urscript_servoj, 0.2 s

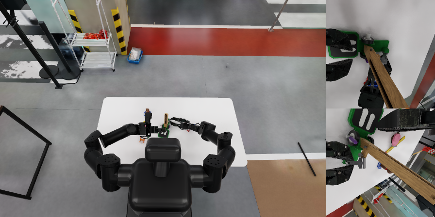R joints -54 -35 94 -54 -23 -31 8, 557 -69 40, 49 77 -41, 81 -22 54, 11. L joints -49 42 -75 -96 110 25 24, 458 -11 57, 34 -61 -72, -25 -79 55, 21. Camera -189 -4 1384, 54 0 -84, 1 -100 1
servoj([-0.9373, -0.6128, 1.6350, -0.9338, -0.4068, -0.5485, 0.1335]) # right
rq_move(226) # right
servoj([-0.8570, 0.7268, -1.3107, -1.6836, 1.9172, 0.4309, 0.4233]) # left
rq_move(197) # left

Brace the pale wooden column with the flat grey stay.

servoj([-0.9422, -0.5812, 1.6139, -0.8650, -0.5014, -0.5654, 0.2668]) # right
rq_move(255) # right
rq_move(195) # left
